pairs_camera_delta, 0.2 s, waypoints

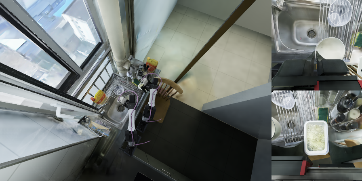R 104 -34 1272, -56 -17 81, 61 -75 25, 82. L -99 151 1213, -54 -2 84, 41 -88 23, 5. Camera 1349, 0 -31 -95

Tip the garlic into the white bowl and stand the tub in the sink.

R: position x=+0 y=-1 z=+0 rotation rx=+0.3 ry=-0.2 rz=-0.1 grip=-25 | L: position x=-40 y=+111 z=-46 rotation rx=+1.5 ry=+2.1 rz=+2.9 grip=-5
